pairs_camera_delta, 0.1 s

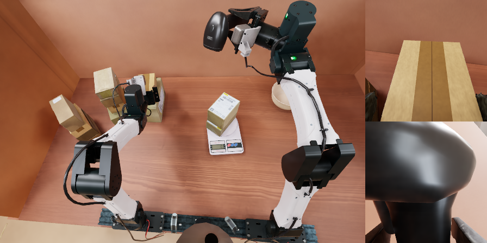R 139 -297 549, -80 -52 30, 13 -64 -76, 55. L -173 -147 836, -4 -63 78, 99 -11 -4, 91. Camera 822, -9 -49 -86

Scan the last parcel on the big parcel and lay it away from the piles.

R: position x=+0 y=+0 z=+0 grip=-39 | L: position x=+2 y=+1 z=+3 rotation rx=-0.1 ry=+0.1 rz=+0.5 grip=+1
